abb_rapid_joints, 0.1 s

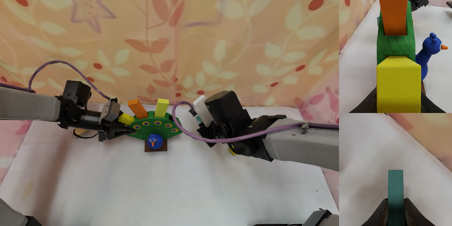R joints 36 93 40 -3 10 -8, 315 -120 63, 56 19 -81, 58 -78 22, 14. L joints -6 112 50 -14 70 69, 300 118 84, -2 -94 -33, -100 -1 10, 27. Camera 53 3 574, 52 -1 -86, -1 -100 0
T_ROB_R: MoveAbsJ [35.8,93.0,40.4,-2.7,10.0,-8.2], vmax, fine, tool0;
T_ROB_R: g_MoveTo 13.8;
T_ROB_L: MoveAbsJ [-6.4,111.7,50.1,-14.1,70.5,68.9], vmax, fine, tool0;
T_ROB_L: g_MoveTo 26.9;

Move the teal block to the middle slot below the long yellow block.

T_ROB_R: MoveAbsJ [47.4,81.5,30.6,-7.4,34.6,0.8], vmax, fine, tool0;
T_ROB_R: g_MoveTo 0.0;
T_ROB_L: g_MoveTo 0.0;
